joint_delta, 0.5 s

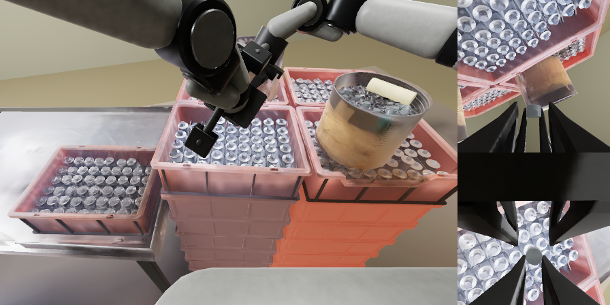R joints -70 34 -54 -89 11 -28 -80, 481 43 1174, -20 50 -85, 41 83 39, 14. L joints -127 41 -111 -119 -59 -19 -36, 452 57 1173, 72 -2 -69, 39 83 39, 28. Torso joints 709. Base. Camera 65 62 1432, 70 0 -71, 0 -100 0

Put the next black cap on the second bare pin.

R500500500500500500500494 L509487508517500497501501 B500500500
